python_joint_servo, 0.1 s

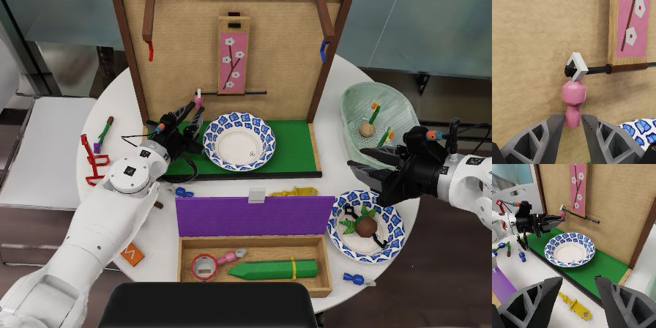R joints -75 25 47 -122 86 -8 21, 387 -266 252, 67 58 -47, 65 -76 0, 28. L joints 64 -77 -60 -57 -23 -14 -8, 634 33 99, 87 -49 1, -49 -87 -1, 14. Camera 3 -3 847, 53 -8 -84, -6 -100 6
right.servo_j([-1.310, 0.432, 0.814, -2.122, 1.500, -0.139, 0.360])
right.gripper.move(0.028)
left.servo_j([1.121, -1.341, -1.055, -0.987, -0.404, -0.248, -0.143])
left.gripper.move(0.014)

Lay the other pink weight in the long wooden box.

left.servo_j([1.126, -1.327, -1.062, -0.995, -0.412, -0.247, -0.150])
left.gripper.move(0.000)
